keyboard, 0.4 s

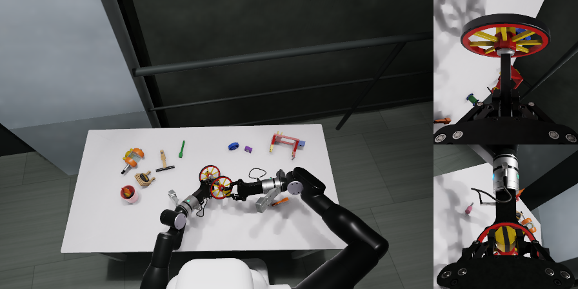R 48 1080 344, -96 27 -6, -24 -73 63, 25. L -15 1155 410, 57 41 71, -24 -75 62, 12. Camera 1277, 0 89 46, 100 0 0

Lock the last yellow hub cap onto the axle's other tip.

R> x18 L> d5 f2 s3 x12
